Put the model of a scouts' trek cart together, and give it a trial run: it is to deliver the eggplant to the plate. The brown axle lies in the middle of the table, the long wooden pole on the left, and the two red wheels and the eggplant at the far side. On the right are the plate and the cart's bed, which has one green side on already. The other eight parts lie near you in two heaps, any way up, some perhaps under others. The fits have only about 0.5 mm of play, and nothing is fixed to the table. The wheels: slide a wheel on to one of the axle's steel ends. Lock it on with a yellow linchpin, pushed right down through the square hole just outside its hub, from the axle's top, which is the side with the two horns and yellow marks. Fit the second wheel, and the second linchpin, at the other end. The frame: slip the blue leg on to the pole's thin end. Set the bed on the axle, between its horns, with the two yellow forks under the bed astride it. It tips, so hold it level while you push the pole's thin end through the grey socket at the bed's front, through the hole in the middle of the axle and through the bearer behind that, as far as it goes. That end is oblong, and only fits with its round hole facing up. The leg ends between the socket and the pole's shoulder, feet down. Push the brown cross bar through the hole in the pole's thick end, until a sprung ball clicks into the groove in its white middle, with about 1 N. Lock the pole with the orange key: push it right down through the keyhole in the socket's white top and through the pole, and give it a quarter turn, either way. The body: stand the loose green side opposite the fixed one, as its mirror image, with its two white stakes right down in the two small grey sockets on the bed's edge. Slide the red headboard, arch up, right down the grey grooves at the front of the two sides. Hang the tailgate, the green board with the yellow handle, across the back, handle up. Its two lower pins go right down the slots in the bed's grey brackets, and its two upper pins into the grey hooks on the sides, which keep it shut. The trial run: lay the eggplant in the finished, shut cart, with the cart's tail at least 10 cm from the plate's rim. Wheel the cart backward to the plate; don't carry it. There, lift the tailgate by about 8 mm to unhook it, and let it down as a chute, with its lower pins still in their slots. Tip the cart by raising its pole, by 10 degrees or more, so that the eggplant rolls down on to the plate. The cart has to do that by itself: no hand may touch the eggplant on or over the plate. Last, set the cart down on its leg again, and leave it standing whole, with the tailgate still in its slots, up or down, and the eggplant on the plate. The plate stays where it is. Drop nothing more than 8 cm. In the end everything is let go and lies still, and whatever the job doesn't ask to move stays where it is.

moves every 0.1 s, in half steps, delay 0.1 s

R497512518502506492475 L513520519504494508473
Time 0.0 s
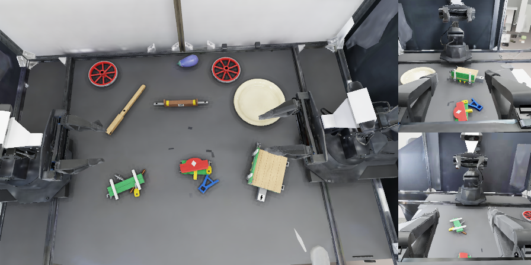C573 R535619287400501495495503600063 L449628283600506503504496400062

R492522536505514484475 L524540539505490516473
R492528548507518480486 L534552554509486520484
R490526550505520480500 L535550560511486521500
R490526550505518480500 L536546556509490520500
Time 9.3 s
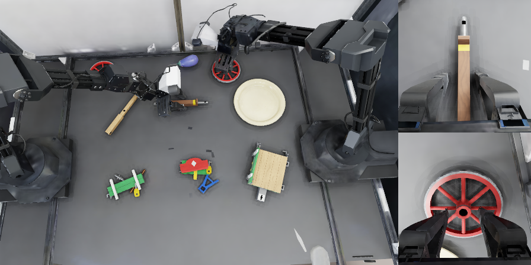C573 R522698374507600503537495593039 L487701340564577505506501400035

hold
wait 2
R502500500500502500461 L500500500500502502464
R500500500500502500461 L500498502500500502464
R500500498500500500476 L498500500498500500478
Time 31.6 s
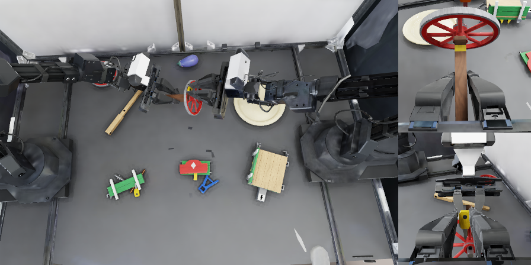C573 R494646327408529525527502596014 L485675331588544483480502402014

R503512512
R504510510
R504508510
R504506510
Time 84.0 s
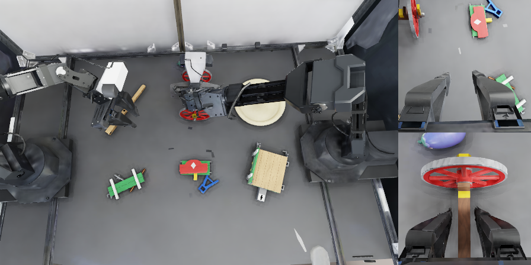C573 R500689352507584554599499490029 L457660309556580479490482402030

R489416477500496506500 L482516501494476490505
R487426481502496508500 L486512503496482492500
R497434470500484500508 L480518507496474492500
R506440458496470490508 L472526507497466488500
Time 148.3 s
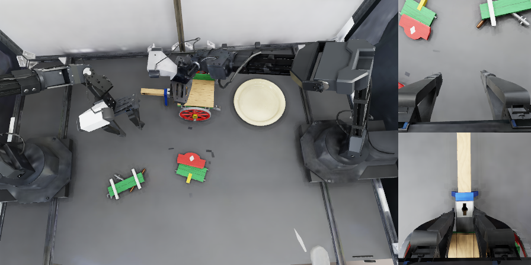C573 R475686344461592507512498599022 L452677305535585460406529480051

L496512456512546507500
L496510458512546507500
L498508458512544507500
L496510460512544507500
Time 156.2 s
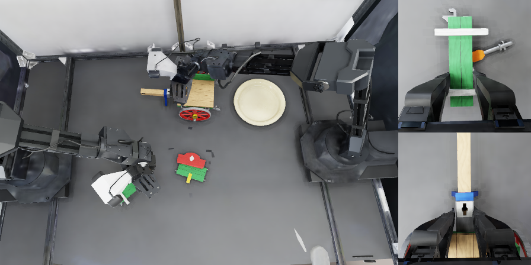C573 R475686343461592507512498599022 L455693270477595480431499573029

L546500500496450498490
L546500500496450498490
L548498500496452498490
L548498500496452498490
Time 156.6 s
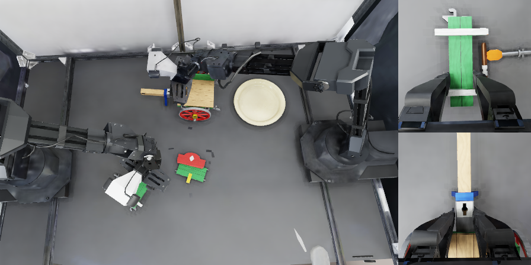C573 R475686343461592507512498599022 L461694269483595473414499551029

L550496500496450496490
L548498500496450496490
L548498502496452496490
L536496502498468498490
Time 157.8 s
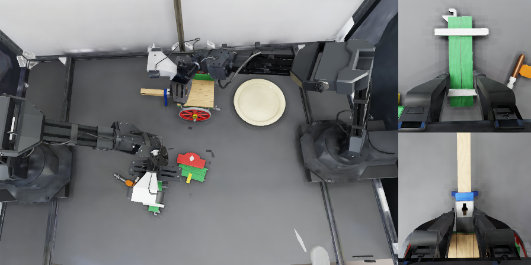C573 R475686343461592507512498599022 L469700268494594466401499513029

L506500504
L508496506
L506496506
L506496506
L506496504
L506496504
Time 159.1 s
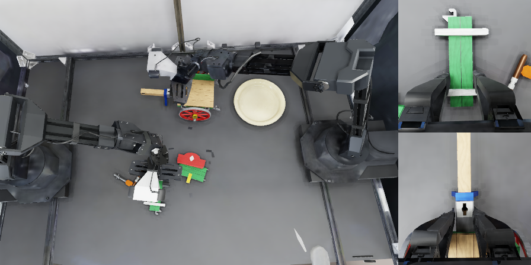C573 R475686343461592507512498599022 L469700269495594465401498511029

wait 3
L500504500
L500508500
L498512500
L498516500502498500490
L496514500
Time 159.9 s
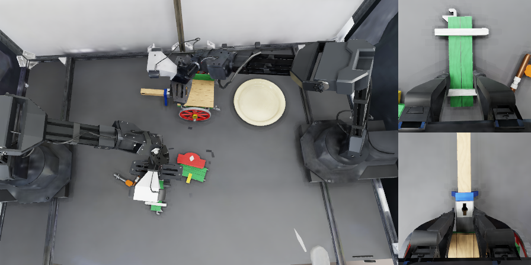C573 R475686343461592507512498599022 L470701269497594466401500510029

L492512500
L488510497
L488510497
L488510497
L488510497
L500500500500500500490
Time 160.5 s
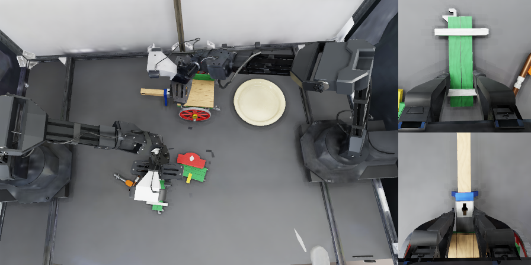C573 R475686343461592507512498599022 L471701269498594466401501510029

L500500500
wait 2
L498500500500500500514
L500500498500500500513
L500500500500500500511
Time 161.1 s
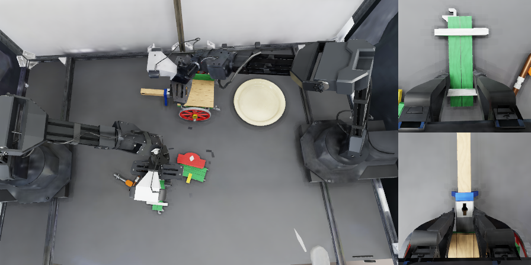C573 R475686343461592507512498599022 L471701269498594466400501510039

hold
hold
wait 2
L506454510498502498500
L509412520498504496500
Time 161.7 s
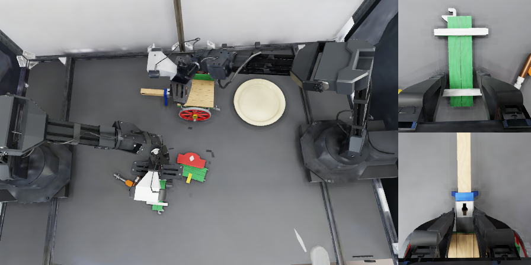C573 R475686343460592507512498599022 L470701269496594465401500511040

L497416532490516498489
L480446539484526501489
L466474543480534505493
L466480541480534505500
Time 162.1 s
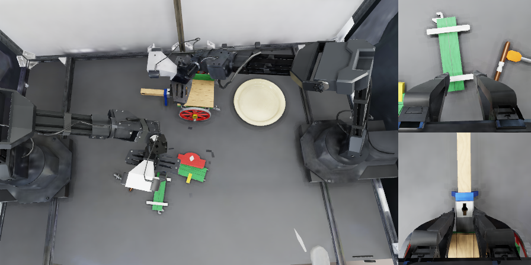C573 R475686343460592507512498599022 L467691274491591460403500522030

L466488535480534507500
L469492531482530505500
L475490525486524505500
L481500517492516504500
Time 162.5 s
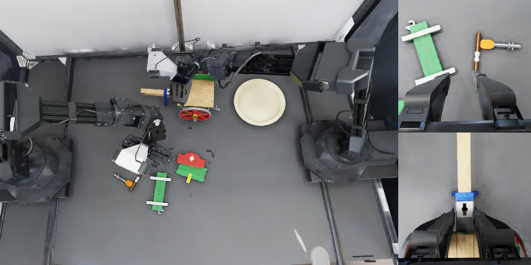C573 R475686343460592507512498599022 L461690279479585453409500541030

L488508509494510504500
L492512506496506502500
L490512506496506502500
L488512503496506502500
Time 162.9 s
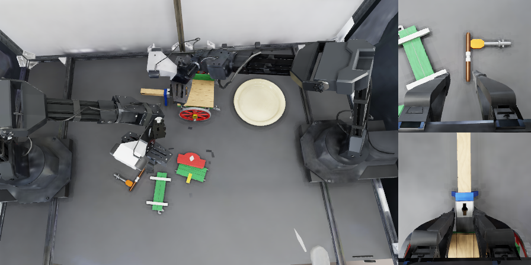C573 R475686343460592507512498599022 L459691280474583451412500547030

L486512503496506502500
L486510503
L490508504
L494504504
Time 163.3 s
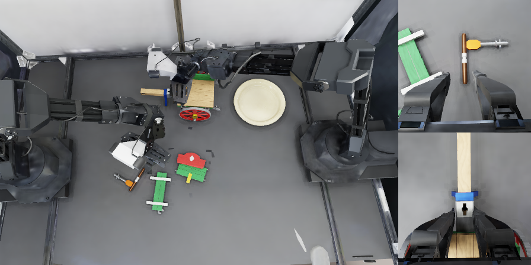C573 R475686343461592507512498599022 L457693280473582450413501549030

L496504504
L496504504
L498502504
L498502504
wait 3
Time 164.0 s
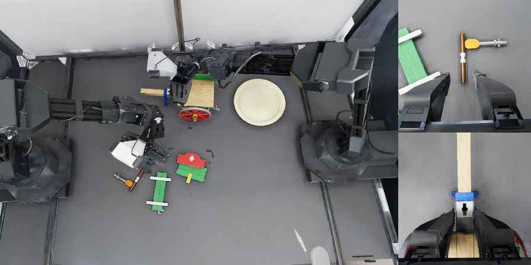C573 R475686343461592507512498599022 L457693281472582450413501549030

hold
L498506500
L496512498
L496512500
L496514498
L496516498
L496514496
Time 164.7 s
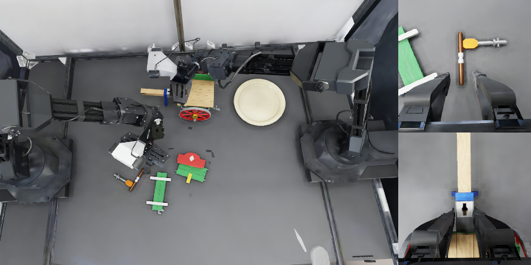C573 R475686343460592507512498599022 L456695281472582450413501550030

L498514494
L498514494
L498514494
L498514492
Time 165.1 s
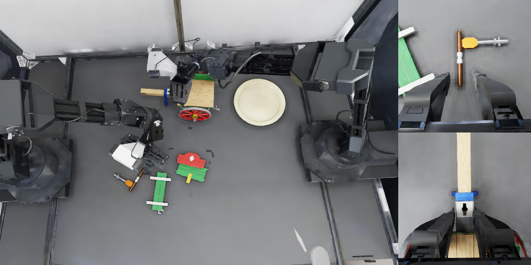C573 R475686343460592507512498599022 L455698280472582450413500549030

L498514492
L498512492
L498514490
L496516490
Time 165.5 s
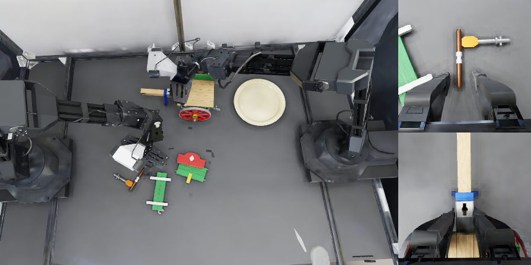C573 R475686343460592507512498599022 L455700280473582450413501549030

L498514490
L498508490
L500500500
L500500500
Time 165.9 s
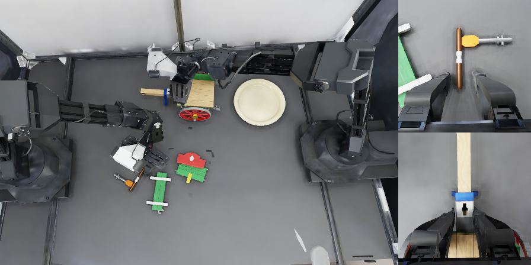C573 R475686343460592507512498599022 L455701280473582450413501549029

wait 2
L498502498500500500470
L498502498500500500470
L498500498500500500483
L498500498500500500493
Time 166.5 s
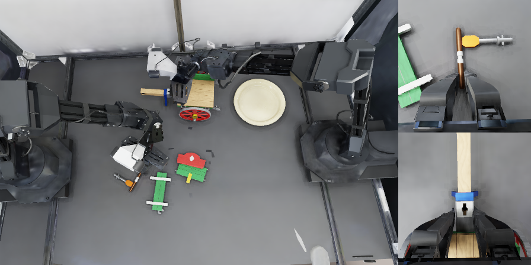C573 R475686343460592507512498599022 L455701280473582449413501549007

L500502498500500500493
L500500498500500500493
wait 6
L500470500502496498493
L502438502502490496493
L506436506504474494493
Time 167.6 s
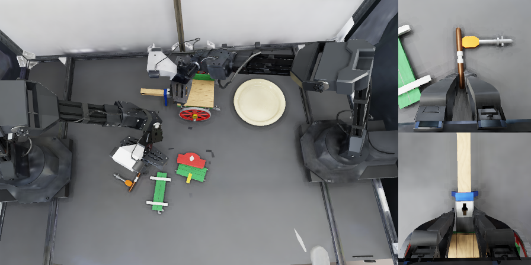C573 R475686343460592507512498599022 L454700280473582449412501548007

L507454512504462494493
L509476516504454496493
L509484518504452496493
L511486517506452494493
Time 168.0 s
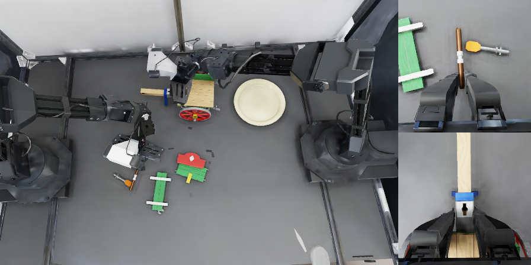C573 R475686343460592507512498599022 L454694282486584447403500525007

L509486516506450494493
L509486516504450496493
L509486516504450496493
L509486518504452496493
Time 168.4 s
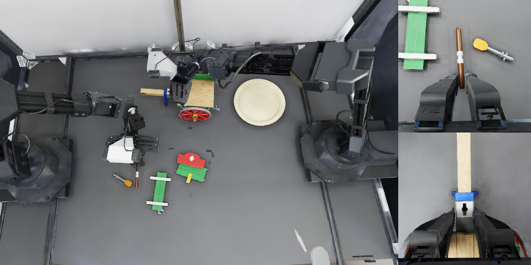C573 R475686343460592507512498599022 L453693284502585448400500497007

L509488518502450496493
L509488518502450498493
L509488520502450498493
L509488518502452496493
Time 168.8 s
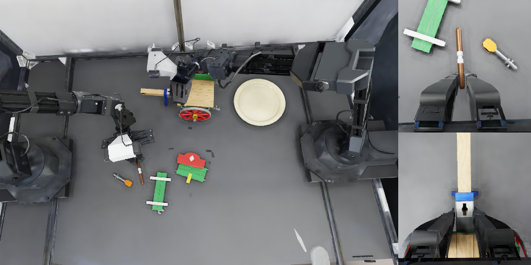C573 R475686343460592507512498599022 L453692287515586452405500469007

L509490518502450496493
L509488520502450498493
L507488520500450498493
L509488522500450496493
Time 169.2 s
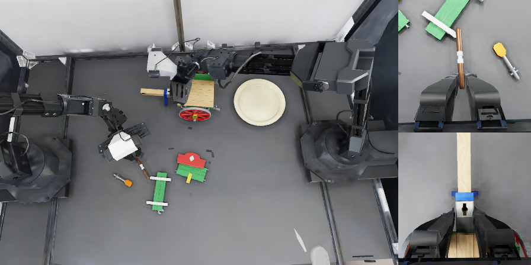C573 R475686343460592507512498599022 L453692289527587458416500446007

L509490522500450496493
L507490522500450496493
L507490522498450498493
L507488524498450496493
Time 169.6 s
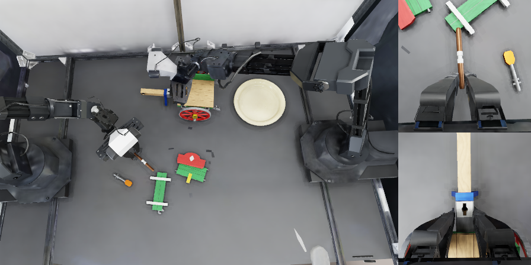C573 R475686343460592507512498599022 L453691291538587467434500425007

L507490524498452496493
L507490524496452496493
L505490522496452496493
L505492516498468496493
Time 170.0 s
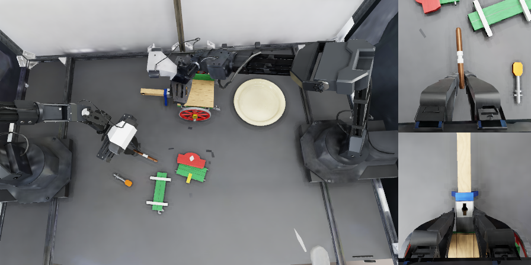C573 R475686343460592507512498599022 L452690294546586478458499409007

L505492514498468496493
L505492516496464496493
L507492512498472496493
L506492508500486498493
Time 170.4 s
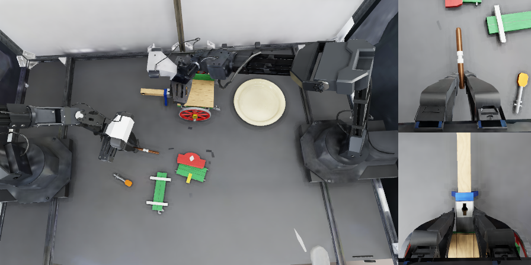C573 R475686343460592507512498599022 L452689297551585486478498403007

L506496502
L506494502
L506496502
L506496502
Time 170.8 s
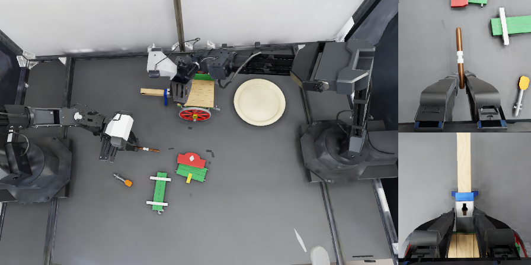C573 R475686343460592507512498599022 L452689297552585488481498402007

L506496500
L506496500
L506496502
L504496502
L504496502
L502498502
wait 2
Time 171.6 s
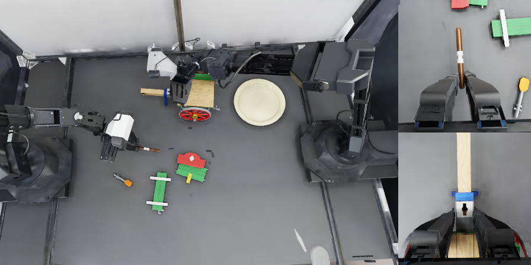C573 R475686343460592507512498599022 L453689297552585488482498402007

hold
L502498506496482498493
L501496512494466496493
L497496516494458496493
L493500516494456498493
L491502516492456498493
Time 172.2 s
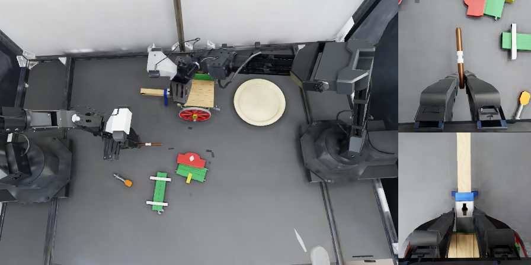C573 R475686343460592507512498599022 L454687299556583497501495400007

L489504516492456498493
L489504518492456496493
L489504518492456496493
L489504518492454496493
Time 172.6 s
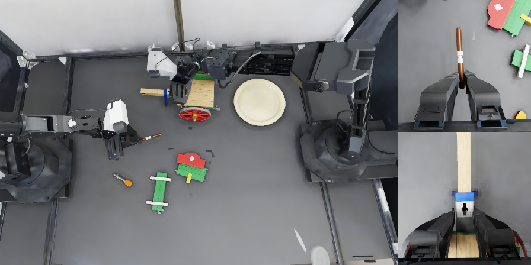C573 R475686343460592507512498599022 L454686302559580508528489405007

L489504518490454496493
L489504518490456496493
L489504520492456496493
L493504522492456494493
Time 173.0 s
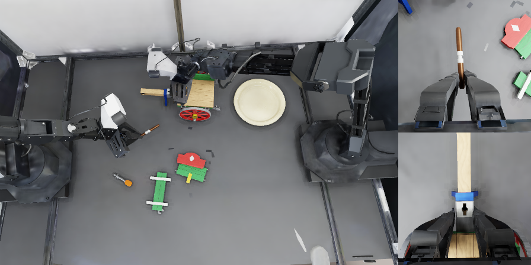C573 R475686343460592507512498599022 L454685305558579521556480420007

L497504520494458494493
L497504522496460496493
L497502522496460496493
L497502522494458494493
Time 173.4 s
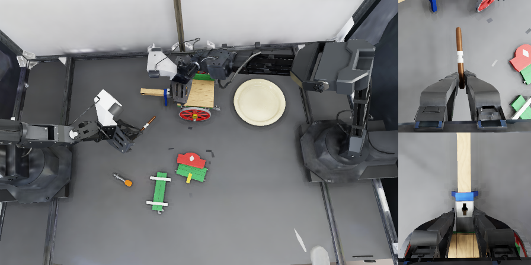C573 R475686343460592507512498599022 L454685308555578531572474436007

L497502522494456492493
L491506520494458494493
L483510519496458498493
L477514519496458498493
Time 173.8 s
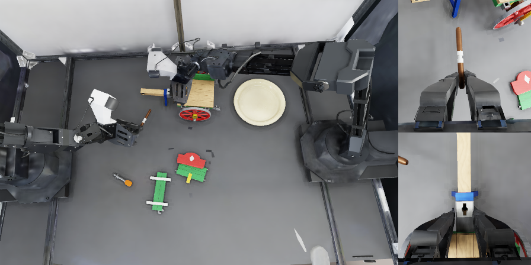C573 R475686343460592507512498599022 L454685311550577541585467459007

L477514519498456498493
L483512525498458498493
L489508530500458496493
L497506530500474496493
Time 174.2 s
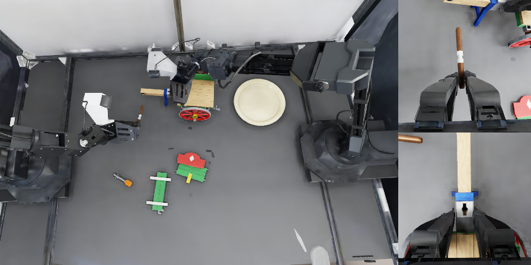C573 R475686343460592507512498599022 L451686314540576551591462485007

L501506526502488498493
L501508524
L501506524
L503504522
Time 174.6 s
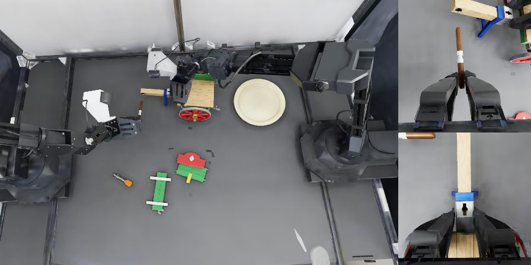C573 R475686343460592507512498599022 L452686317538576554591460493007

L503506522502500502493
L501506520
L497506514
L498504510
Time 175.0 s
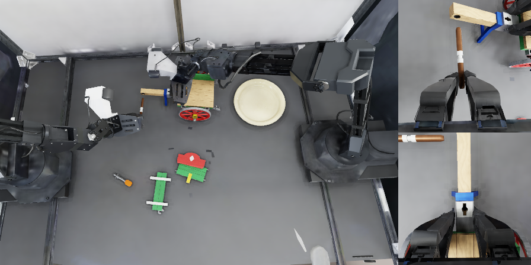C573 R475686343460592507512498599022 L453686320538575554591459493007

L496506508
L496506506
L496504506
L494504506
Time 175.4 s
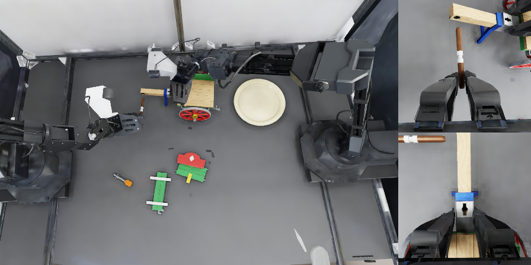C573 R475686343460592507512498599022 L453687320538575554591459493007

L496502504
L498502502
hold
hold
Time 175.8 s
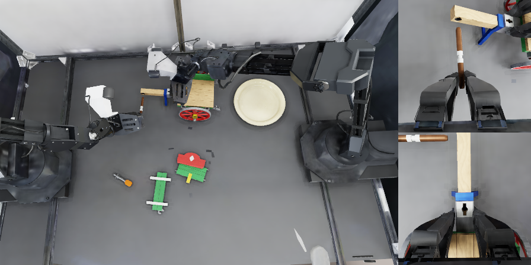C573 R475686343460592507512498599022 L453687320537575554591460493007

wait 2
L500496504500500498493
L502490506
L502486508500500496493
L504482508500500494493
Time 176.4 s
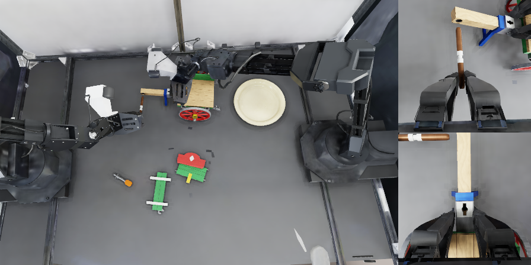C573 R475686343460592507512498599022 L453687321537575555591460493007

L506484506
L506488504
L504496504
L502504504500502502493
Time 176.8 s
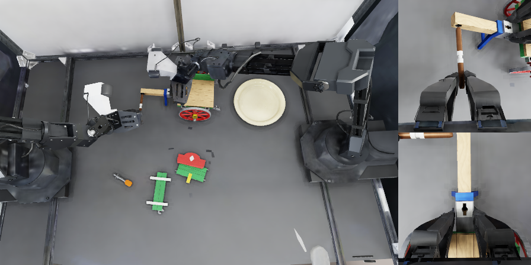C573 R475686343460592507512498599022 L453686322538575555591459494007

L500508504
L500506502
hold
L502500502
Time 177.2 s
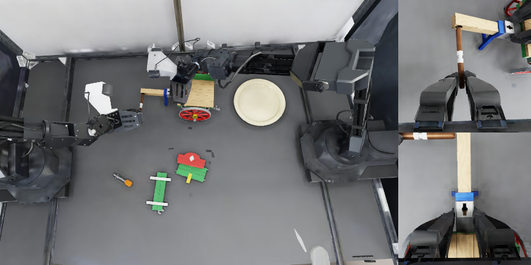C573 R475686343460592507512498599022 L453686323537575555591460493007

L502500504
L502500508
L504500510
L503500512
